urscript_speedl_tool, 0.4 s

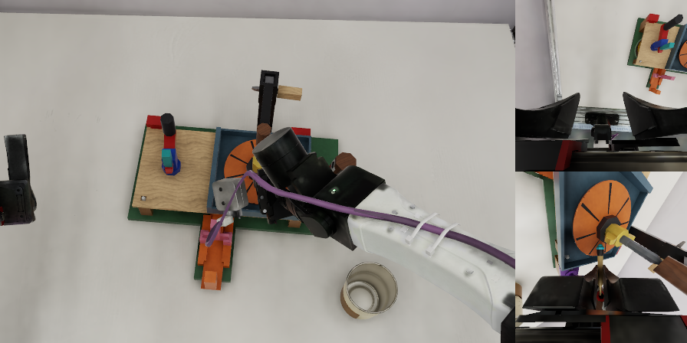R 100 751 368, -17 81 56, -22 -58 78, 9. L -305 620 258, -6 82 57, 100 0 10, 91. Camera 863, 4 90 44, 100 -4 0

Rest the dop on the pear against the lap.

speedl(in_tool([-0.005, -0.017, -0.005, 0.10, 0.00, -0.28]), a=5) # right
rq_move(255) # right
speedl(in_tool([0.000, 0.000, 0.000, 0.00, 0.00, 0.00]), a=5) # left
rq_move(1) # left
